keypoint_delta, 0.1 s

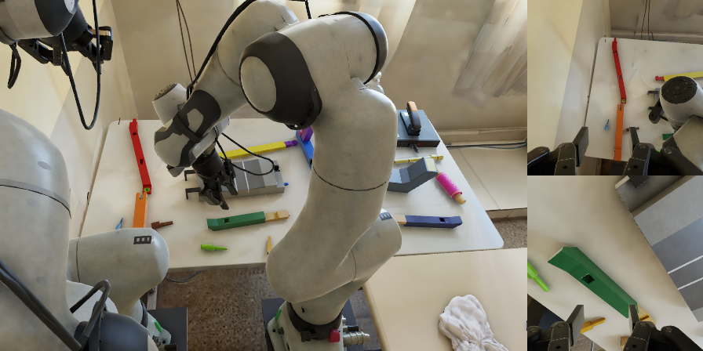R -40 831 657, 43 89 -14, 39 -4 92, 51. L -299 391 597, -9 90 42, 98 0 21, 48. Camera 922, 5 74 67, 100 -7 0

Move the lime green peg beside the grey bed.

R475505468509500512493501508 L500500500504500501496500499
